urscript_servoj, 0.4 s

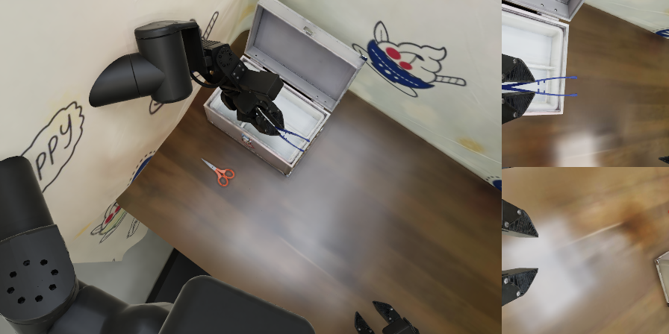R joints 26 -126 46 -143 -51 -13 -16, 194 -258 113, 29 44 -85, 85 -52 2, 39. L joints -68 56 -78 -103 32 28 -55, 445 109 165, -3 -63 -78, -100 5 0, 14. Camera 174 24 1085, 18 10 -98, 48 -88 0
servoj([0.4480, -2.1910, 0.8062, -2.5004, -0.8892, -0.2338, -0.2800]) # right
rq_move(162) # right
servoj([-1.1903, 0.9735, -1.3620, -1.8046, 0.5636, 0.4862, -0.9621]) # left
rq_move(223) # left

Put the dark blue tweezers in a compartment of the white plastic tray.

rq_move(161) # right
servoj([-1.1640, 0.9498, -1.3906, -1.5906, 0.4842, 0.2361, -1.0897]) # left
rq_move(255) # left
